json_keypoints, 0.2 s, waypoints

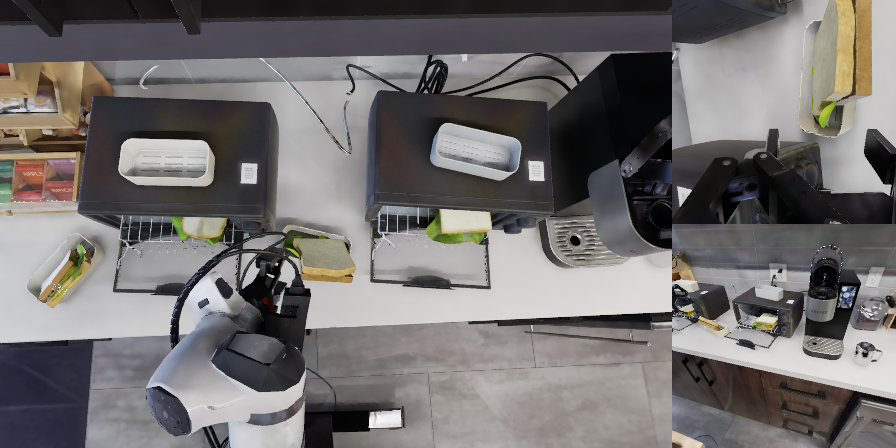R 536 83 189, 56 -29 -78, -78 13 -61, 67. Camera 452 9 963, 21 -3 -98, 0 -100 3
{"arm": {"points": [468.9, 118.2, 282.6, 569.6, 77.8, 215.5, 501.7, 88.9, 162.9]}}

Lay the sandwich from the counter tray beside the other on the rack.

{"arm": {"points": [440.4, 77.6, 262.1, 540.6, 37.4, 194.4, 473.8, 51.3, 142.0]}}
